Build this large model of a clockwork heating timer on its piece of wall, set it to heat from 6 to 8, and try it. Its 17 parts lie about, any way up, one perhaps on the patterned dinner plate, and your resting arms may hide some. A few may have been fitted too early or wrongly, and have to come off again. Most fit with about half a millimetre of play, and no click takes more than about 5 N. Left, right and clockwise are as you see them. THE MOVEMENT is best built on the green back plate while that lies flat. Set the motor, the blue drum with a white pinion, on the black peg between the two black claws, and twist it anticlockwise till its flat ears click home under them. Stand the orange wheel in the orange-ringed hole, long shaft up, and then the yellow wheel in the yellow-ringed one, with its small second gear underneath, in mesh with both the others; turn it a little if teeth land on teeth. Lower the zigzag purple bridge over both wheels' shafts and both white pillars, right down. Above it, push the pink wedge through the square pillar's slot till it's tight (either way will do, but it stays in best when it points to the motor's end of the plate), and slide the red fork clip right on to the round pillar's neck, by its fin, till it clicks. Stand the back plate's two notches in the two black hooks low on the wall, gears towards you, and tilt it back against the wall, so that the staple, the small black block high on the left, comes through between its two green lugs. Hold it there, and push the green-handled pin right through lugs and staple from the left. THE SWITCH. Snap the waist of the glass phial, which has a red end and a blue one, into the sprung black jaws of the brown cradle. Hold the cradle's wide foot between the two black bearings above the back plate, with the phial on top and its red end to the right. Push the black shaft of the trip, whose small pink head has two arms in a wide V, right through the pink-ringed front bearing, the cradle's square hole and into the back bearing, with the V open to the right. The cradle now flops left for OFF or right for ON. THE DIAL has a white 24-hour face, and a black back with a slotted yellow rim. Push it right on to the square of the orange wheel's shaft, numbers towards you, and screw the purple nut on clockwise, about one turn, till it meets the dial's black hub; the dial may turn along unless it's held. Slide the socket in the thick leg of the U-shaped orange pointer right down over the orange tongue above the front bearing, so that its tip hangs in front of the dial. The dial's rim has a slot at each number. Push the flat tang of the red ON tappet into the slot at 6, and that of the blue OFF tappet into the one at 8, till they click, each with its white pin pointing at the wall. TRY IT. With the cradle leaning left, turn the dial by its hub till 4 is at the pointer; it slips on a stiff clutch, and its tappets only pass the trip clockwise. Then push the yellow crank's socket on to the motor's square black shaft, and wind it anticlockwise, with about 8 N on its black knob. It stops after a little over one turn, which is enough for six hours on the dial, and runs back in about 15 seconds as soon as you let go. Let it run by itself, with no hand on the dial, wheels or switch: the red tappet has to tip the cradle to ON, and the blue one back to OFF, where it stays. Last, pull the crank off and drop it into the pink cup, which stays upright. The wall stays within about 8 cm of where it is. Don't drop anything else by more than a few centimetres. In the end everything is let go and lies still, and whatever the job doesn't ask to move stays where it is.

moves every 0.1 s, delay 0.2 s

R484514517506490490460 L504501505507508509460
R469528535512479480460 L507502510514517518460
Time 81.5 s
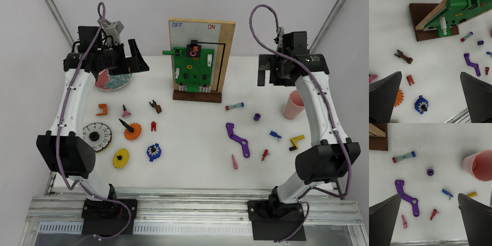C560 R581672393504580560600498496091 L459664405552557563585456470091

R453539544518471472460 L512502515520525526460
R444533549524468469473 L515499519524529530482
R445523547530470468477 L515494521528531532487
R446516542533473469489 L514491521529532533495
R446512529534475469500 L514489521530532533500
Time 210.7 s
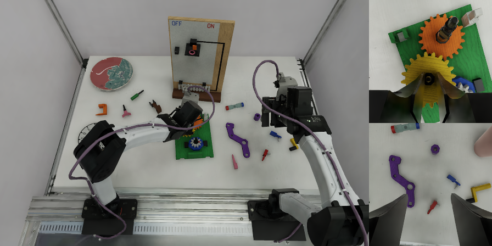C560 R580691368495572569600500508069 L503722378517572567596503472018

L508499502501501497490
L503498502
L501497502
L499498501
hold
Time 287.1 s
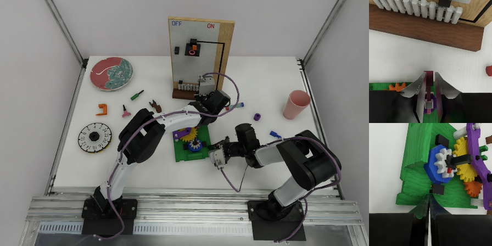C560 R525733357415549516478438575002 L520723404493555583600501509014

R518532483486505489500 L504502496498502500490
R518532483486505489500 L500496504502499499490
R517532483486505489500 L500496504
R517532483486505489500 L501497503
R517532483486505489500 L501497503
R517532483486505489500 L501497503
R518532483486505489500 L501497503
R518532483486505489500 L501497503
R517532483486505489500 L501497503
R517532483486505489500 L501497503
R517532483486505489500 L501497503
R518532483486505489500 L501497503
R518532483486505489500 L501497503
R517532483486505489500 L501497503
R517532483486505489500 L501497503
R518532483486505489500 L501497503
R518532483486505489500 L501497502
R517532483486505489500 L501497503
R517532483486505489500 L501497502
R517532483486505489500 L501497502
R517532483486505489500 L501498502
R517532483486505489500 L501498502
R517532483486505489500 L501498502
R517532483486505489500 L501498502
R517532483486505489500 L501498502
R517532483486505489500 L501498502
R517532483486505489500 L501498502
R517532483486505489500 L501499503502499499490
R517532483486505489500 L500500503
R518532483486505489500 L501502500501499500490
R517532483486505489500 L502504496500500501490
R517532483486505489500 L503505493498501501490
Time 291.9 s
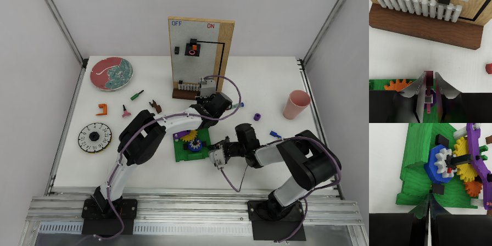C560 R525733357415549516478438575002 L521722402491552585600502510014

R517532483486505489500 L501509494496502501490
R517532483486505489500 L501503499499500500490
R518532483486505489500 L500497503502499499490
R517532483486505489500 L501497503
R517532483486505489500 L501497503
R518532483486505489500 L500498502
R517532483486505489500 L500498503
R517532483486505489500 L501497502
R517532483486505489500 L501498502
R518532483486505489500 L500498502
R517532483486505489500 L500498503
R517532483486505489500 L500498502
R518532483486505489500 L500498502
R518532483486505489500 L500498502
R517532483486505489500 L500498502
R517532483486505489500 L501498502
R517532483486505489500 L501498502
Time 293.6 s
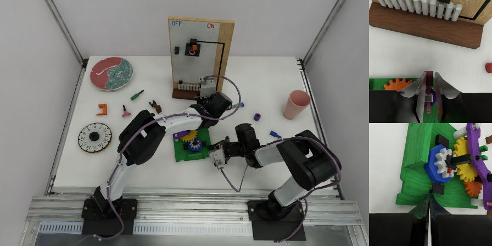C560 R525733357415549516478438575002 L521722402491553585600501510014

R517532483486505489500 L501498502
R518532483486505489500 L501498502
R517532483486505489500 L501498502
R517532483486505489500 L501498502
R518532483486505489500 L501498502
R518532483486505489500 L501498502
R517532483486505489500 L501498502
R517532483486505489500 L501498502
R517532483486505489500 L501499502
R517532483486505489500 L501498502
R518532483486505489500 L501499501
R517532483486505489500 L501497503502499500490
R517532483486505489500 L500496504
R517532483486505489500 L500496504502499499514
R518532483486505489500 L500496504502499499512
R517532483486505489500 L500496504502499500511
R517532483486505489500 L495500502
R517532483486505489500 L494500502500498502500
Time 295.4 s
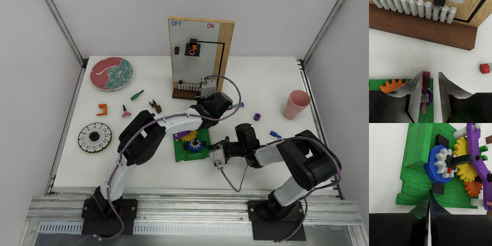C560 R525733357415549516478438575002 L522722402493551586600498509025

R517532483486505489500 L494500502
R518532483486505489500 L494500502
R517532483486505489500 L495500502
R517532483486505489500 L495500502
R517532483486505489500 L495500502
R517532483486505489500 L495500502
R518532483486505489500 L495500502
R518532483486505489500 L495500501
R517532483486505489500 L496501501
R517532483486505489500 L496502500
R517532483486505489500 L497502500
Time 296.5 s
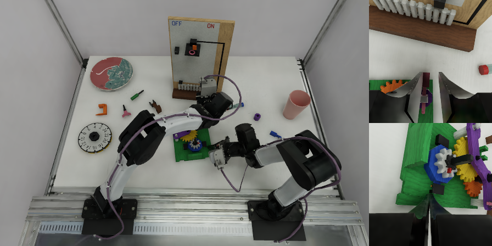C560 R525733357415549516478438575002 L522721402492551586599498510025

R518532483486505489500 L498503500
R518532483486505489500 L498503500
R517532483486505489500 L499502500
R517532483486505489500 L500502499
R517532483486505489500 L500502499
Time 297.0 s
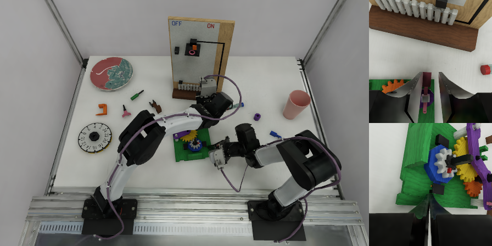C560 R525733357415549516478438575002 L522721402491551586599499510025

R518532483486505489500 L500502500
R517532483486505489500 L499502500
R517532483486505489500 L500502500
R517532483486505489500 L500502499
R517532483486505489500 L500502500
R517532483486505489500
R517532483486505489500
R517532483486505489500
R518532483486505489500
R517532483486505489500
R517532483486505489500 L501495488
R517532483486505489500 L502488476
R517532483486505489500 L500475463499500501507
R517532483486505489500 L501461450498501501507
R517532483486505489500 L496441441497501500505
R517532483486505489500 L489428438497500499500
R509516492493502494500 L475430443495498500500
R501500500501500499500 L466436448493497502500
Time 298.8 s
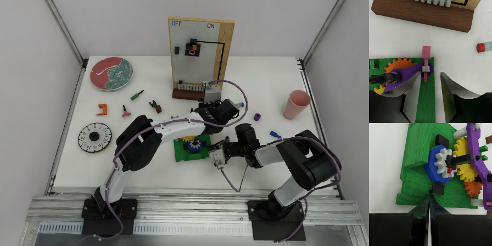C560 R525733357415549516478438575002 L523714389492554584600502508031

R508492500499500499500 L452462468487497505500
R517485500 L442486486482497508500
R511485495486501501525 L432513504474498508500
R499485491477502506525 L426531517469499507500
R481487484465501510518 L424538517466501503500
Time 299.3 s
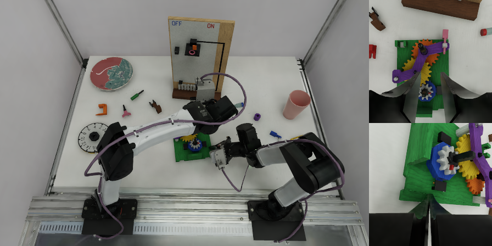C560 R529732356416552517479441578009 L510697378486563576599507512031

R474490478457502512500 L428539509465505499500
R471490474451502511500 L437534499466508493500
R469488470449502510500 L442529495468510488500
R476486475463500508500 L450526491473510484500
R484486483476499507500 L458523490477510482500
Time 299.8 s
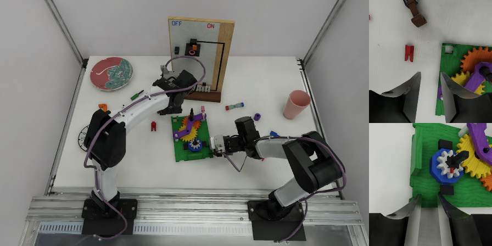C560 R523731351413549500489481597027 L478713388480587545598515516031

R490487490488498505500 L479527493485510484500
R492488495494497505500 L498529499492510487500
R492488498497497505500 L510522501497509490500
R492488499499496505500 L515515499499508492500
R493490500500497504500 L512509498499506494500
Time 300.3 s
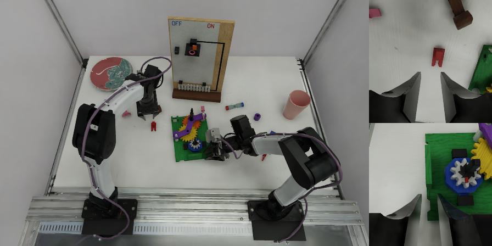C560 R520731347411546493492500600027 L463722388491596528599506513031

R495494499500498503500 L509506496498505495500
R497498498 L508504496498504496500
L507504495498504496500
L506504495498503497500
L504504495498502498500
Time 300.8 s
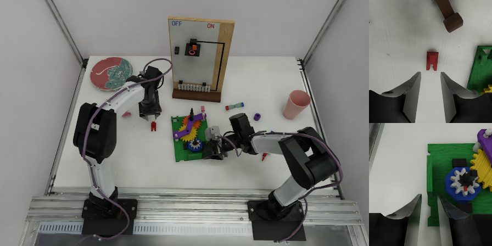C560 R518728347410542489489501599027 L465724389495596529600502509031

L503501497
hold
hold
hold
hold
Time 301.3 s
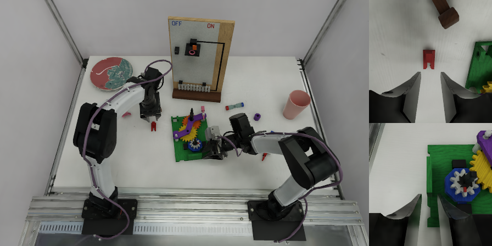C560 R518728347410541490489501599027 L466725388498596527600500507031

R501502500
R502502499
R502502499
R502501499
R501501499
R501501499
R502501499
R501501499
R501501499
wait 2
R493502499 L498511502
R487503499 L498519503
R483504499501499500500 L498526504499501500500
R487504502 L498522504
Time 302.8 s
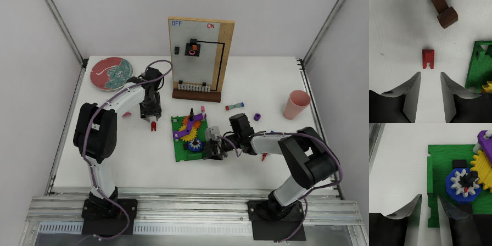C560 R517728346410541489488501599027 L466726388499596527600500506031

R488504505 L498518506
R487502507 L499513508
R485502506 L499511508
R486502506 L498512507
R489500507 L498511505
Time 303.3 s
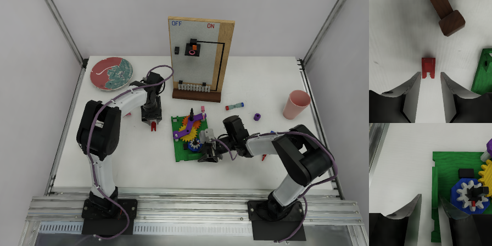C560 R512730344410542486486502599027 L466733388498597526600501506031

R490499508 L498508504
R490500508 L498505503
R488501507 L497503503
R489501507 L497503502
R491499508 L498503502
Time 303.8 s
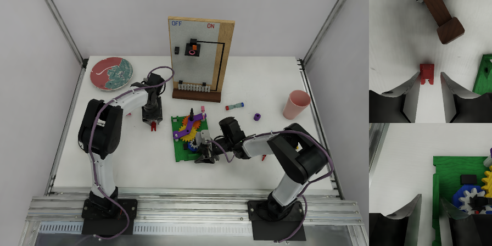C560 R510731344410542487486502599027 L467735389498597526600500505031

R494498508 L498502501
R495497508 L498502501
R495497508
R495498508
R496498507
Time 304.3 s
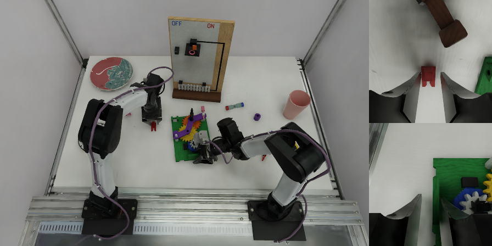C560 R508732344410542487487502599027 L466735390498596526600500505031

R496497507
R497496506
R497496504
R499498501
hold
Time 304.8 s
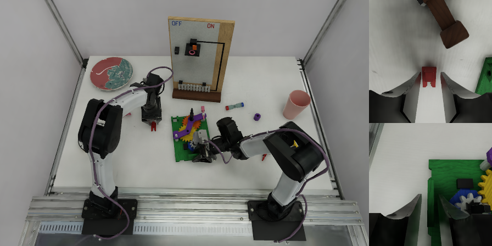C560 R507731346410542489488500599027 L466735390498596526600500505031

hold
R500500499499500500473 L501500500500500500469
R500500499499500500473 L501500500500500500469
R500500499499500500483 L501500500500500500480
R500500499500499500492 L501500499500500500489
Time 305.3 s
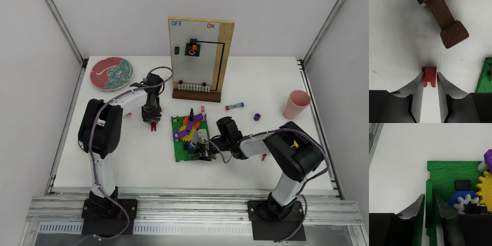C560 R507731346410542489488500599013 L466735390498596526600500505016

R500500499500499500492 L501500500500500500489
R500500499500499500492 L501500499500500500489
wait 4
L500487499
L501474499
L511456494499499500490
L522438490
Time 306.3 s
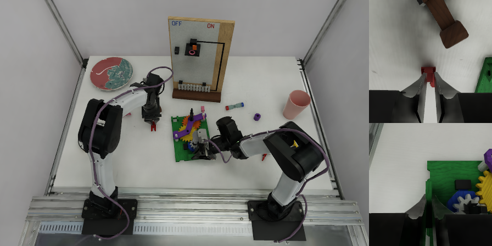C560 R507731346410542489488501599008 L466735389498597525600501505012

L538437485501497499490
L548444475501496499490
L555473470500494499490
L557499470499491500490
L537505481500491501490
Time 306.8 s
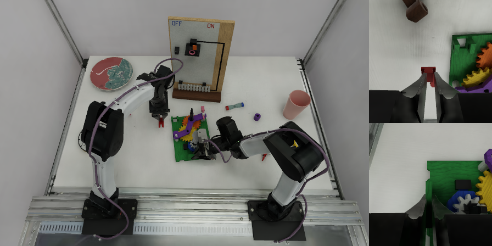C560 R507731346410542489488501599008 L478722386500597524600499505012

L518504493500492502490
L503498503501493502490
L500494503501495501490
L499494503501497501490
L499494503501497501490
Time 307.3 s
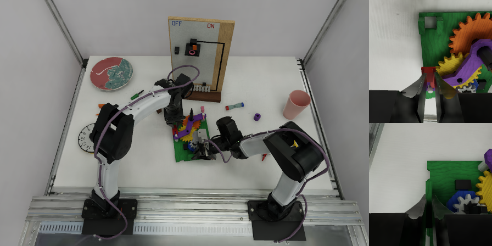C560 R507731346410542489488501599008 L490724379499597523600499509012

L498494503
L498496502
L498498501
L498500500
hold
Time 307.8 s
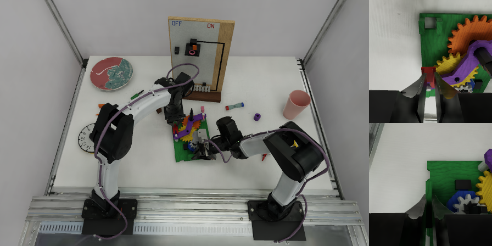C560 R507731346410542489488501599008 L490722379498597523599499512012

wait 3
L502502499501501500490
L503504498502500499490
L503506498
L502506498
L501504497
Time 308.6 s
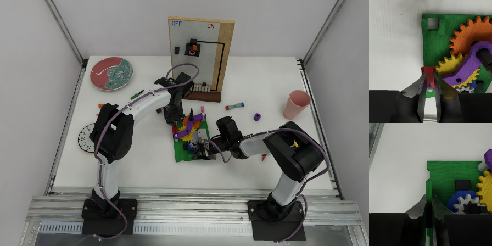C560 R507731346410542489488501599008 L490723380497597524599500513012

L502502498
L502502498
L501502497
L501502497
L501501497
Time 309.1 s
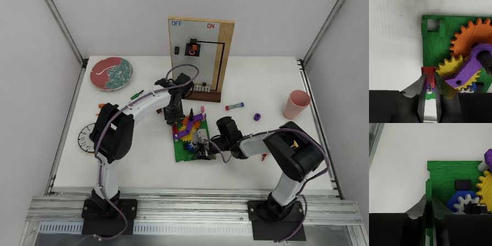C560 R507731346410542489488501599008 L490724380497597524599500513012

L501500497
L501500497
L501500497
L501501497
L501501497
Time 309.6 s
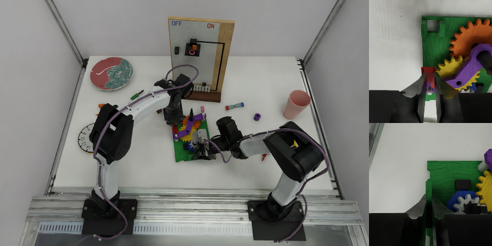C560 R507731346410542489488501599008 L490724380497597525599499513012

L501501498
L501500498
L501500498
L501501498
L501500498
L501501498
L501500498
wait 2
L500500497
L501500496
L501501495500501501490
L501501494
L501501492
L501501492
L499502491499501501490
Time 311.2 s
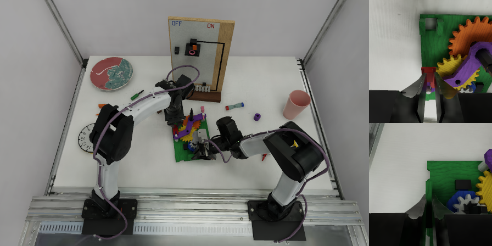C560 R507731346410542489488501599008 L491724378498597526599499512012

L498502489498501501490
L498503487497501501490
L497504485495502501490
L497504484494502501490
L497505481493502502490
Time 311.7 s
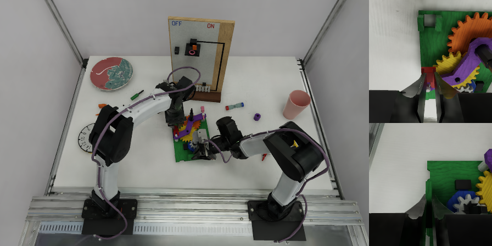C560 R507731346410542489488501599008 L491724378497596527599499512012

L497505478492502502490
L497506476491502502490
L498506474491503502490
L498507472490503502490
L498507471489503502490
L498508469488503502490
L498508466487503502490
L498508465487503502490
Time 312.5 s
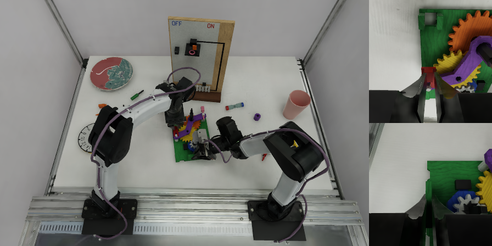C560 R507731346410542489488501599008 L491724377497596527599500512012

L498509462486503502490
L498510461485503502490
L498510461484503502490
R500500502 L498510462485503502490
R500500502 L498510462485503502490
R500500502 L498510463485503502490
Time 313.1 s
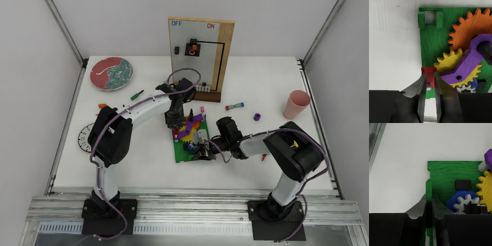C560 R507731345410541488487501599008 L491724376497596527599500512012

R500500502 L498510463485504502490
R500500502 L498510463485504502490
R500500502 L498510463485504502490
R500500502 L498510463485504502490
R500500502 L498510463485504502490
R500500502 L497510464485503502490
R500500502 L497510464485503502490
R500500502 L497510464485503502490
R500500502 L498510464485503502490
R500500502 L498510464485503502490
R500500502 L497510465485503502490
L497510465485503502490
L497510465485503502490
L497510465485503502490
L497510465485503502490
L497510465485503502490
L497510465485503502490
L497510465485503502490
L497510465485503502490
L497510465485503502490
L497510465485503502490
R500500505501502500492 L497509463484503502490
R500499507502502500492 L497509461484503502490
R500499510503503500492 L497509459483504502490
R499498512504504500492 L496509456482504502490
R499497514505504500492 L496509454482504502490
R498497516506505500492 L496509453481504502490
R498496519507506500492 L495509452480504502490
R498496521508506500492 L495509453480504502490
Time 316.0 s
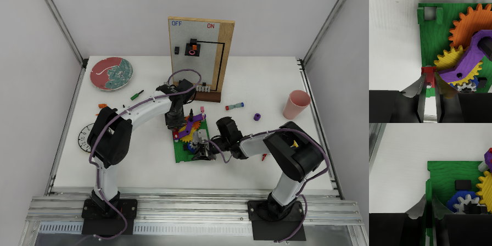C560 R507731345410541488487501599008 L491724374497596526599500511012

R498496521508506500492 L495509453480504502490
R498496521508506500492 L495509454480504502490
R498496521508506500492 L495509454480504502490
R498496521508506500492 L495509454480504502490
R498496521508506500492 L495509454480504502490
R498496521508506500492 L495509454480504502490
R498496521508506500492 L495509454480504502490
R498496521508506500492 L495509454480504502490
R499497517506505500492 L496507463484503502490
R499497513505504500492 L496505471488502501490
R499498511504503500492 L497504476490502501490
R499498511504503500492 L497505476490502501490
R500498509504502500492 L497504481492501501490
R500499507503501500492 L498503484493501501490
R500499506 L498502487495501501490
R500499504502501499492 L498502490496500501490
R500500503502500499492 L499501493497500501490
R501500502501500499492 L499501496498500500490
R501500501 L499500498500500500490
L499500498499500501514
L498501497499500501512
R502500502 L498500497499500501511
R502500502 L498500500
R501500502 L497500502
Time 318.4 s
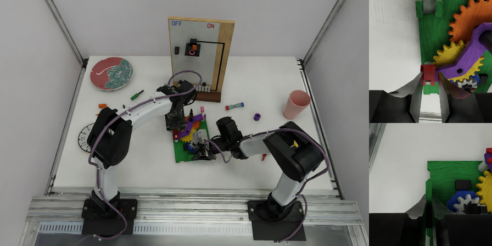C560 R507731345410541488487501599008 L492724372497597525599500511023

L497500503
L497500503
L497500503
L498499503
L498499503
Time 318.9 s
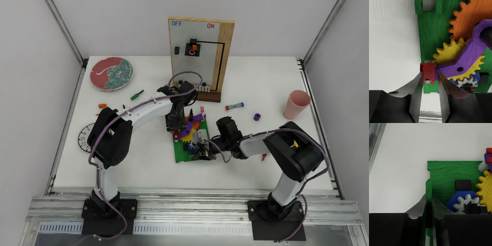C560 R507731345410542488487501599008 L492724372497597524599501511023

L498500502
L498500502
L499500502
L499499502
hold
hold
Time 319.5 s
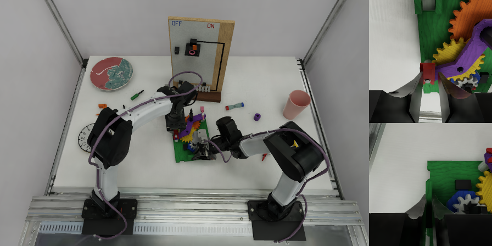C560 R507731345410542488487501599008 L492724372497597524599501511023

hold
L500486498
L500473494
L497471503500504495512
L495470517500508490512
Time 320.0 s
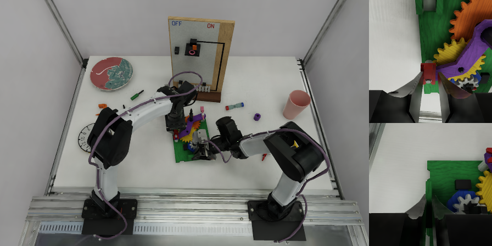C560 R507731345410542488487501599008 L491724371495597523599502511023

L487480539503515482509
L479490556504522476500
L471496567511528473500
L469499571517534472500
L464502566525537475500
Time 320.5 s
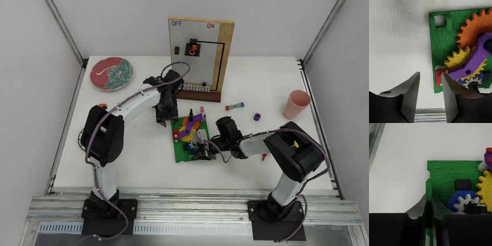C560 R507731345410542488487501599008 L480719385511596524599488502034

L462502564531539477500
L455506558536538481500
L450505555539536484500
L444504547544535488500
L441503540547533492500
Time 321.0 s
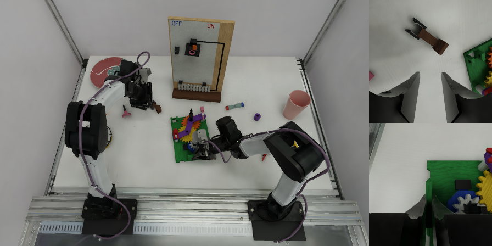C560 R507731345410542488487501599008 L459723403539584538591471471034

L446501532547530496500
L453497529547528499500
L485498533538523500500
L512502536529519499500
L526499529519515498500
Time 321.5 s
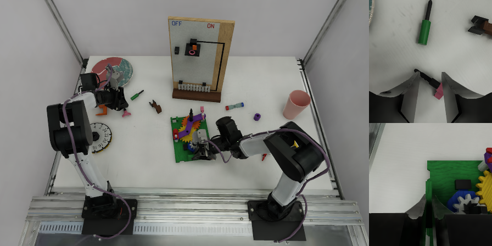C560 R507731345410542488487501599008 L430729412553562558580486442034

L526496520513512497500
L518489513510510497500
L512486511509508497500
L511488509508507496500
L511488508507507496500
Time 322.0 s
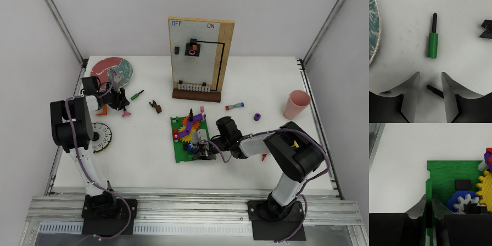C560 R507731345410542488487501599008 L432733418557555561575496434034

L510489507507506496500
L509493505504505497500
L506496503503504498500
L504498502
L502500500
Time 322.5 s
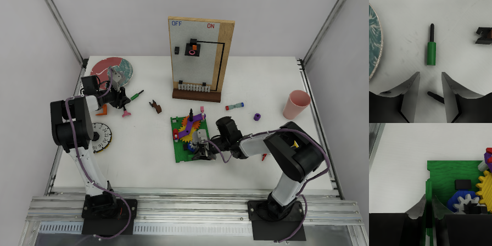C560 R507731345410542488487501599008 L435730420562549561571499429034

hold
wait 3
L505505504
L509508509
L512510511
L510509511
